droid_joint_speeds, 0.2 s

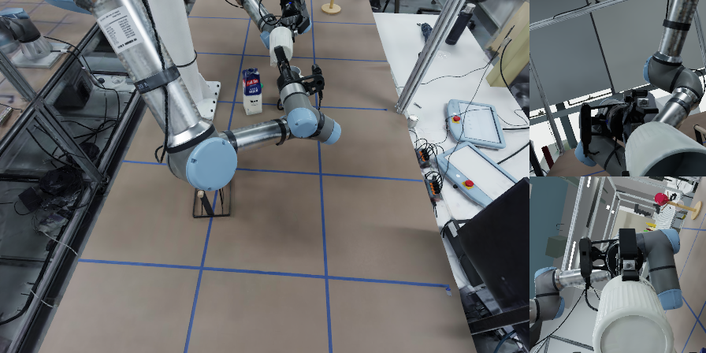R joints 52 -60 72 57 133 122, 417 -209 368, -23 97 2, 28 8 -96, 87. L joints -37 -141 -72 -193 -115 -8, 452 -108 385, 1 -99 -10, -96 2 -27, 5. Camera 413 -1071 916, -3 57 -82, 100 6 0

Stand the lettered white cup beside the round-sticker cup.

[0.00, 0.00, 0.01, -0.01, 0.00, 0.00, 0.00, 0.00, 0.00, 0.00, 0.00, 0.00, 0.00, 1.00]
